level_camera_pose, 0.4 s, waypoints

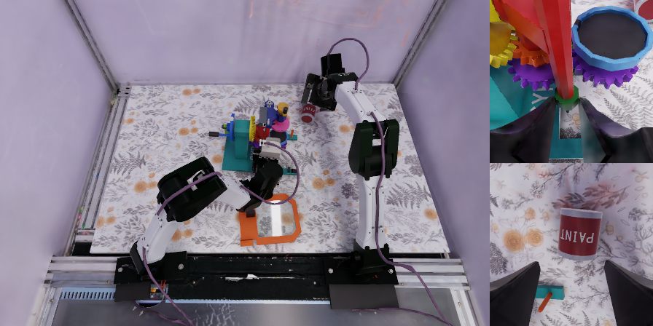R 235 863 759, -8 81 58, 96 22 -17, 68. L 58 894 571, 9 17 98, 99 5 -10, 22. Camera 965, -1 86 51, 100 1 0
R559716440492581558596522483068 L514723393509517598599505490022

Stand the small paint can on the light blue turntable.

R560719443502579562594519473068 L514723393509517598599505490000
